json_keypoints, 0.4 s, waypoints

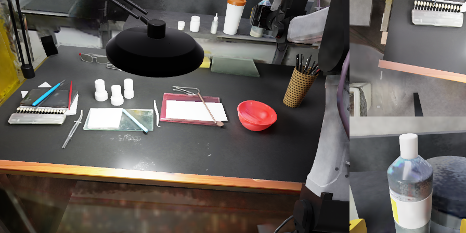R 625 -453 262, 97 -22 -11, -22 -98 -2, 67. L 276 359 303, 45 0 -89, -1 -100 -1, 94. Camera -145 3 484, 75 -17 -63, -16 -98 8
{"right": {"points": [508.8, -427.0, 275.3, 634.7, -411.0, 262.9, 615.6, -495.4, 261.4]}, "left": {"points": [221.5, 358.1, 410.0, 275.4, 301.5, 302.6, 276.2, 415.5, 303.4]}}

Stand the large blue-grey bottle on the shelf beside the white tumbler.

{"right": {"points": [455.8, -415.1, 303.9, 582.3, -398.7, 296.9, 562.9, -484.1, 295.4]}, "left": {"points": [221.5, 358.1, 410.2, 275.4, 301.4, 302.8, 276.4, 415.4, 303.6]}}
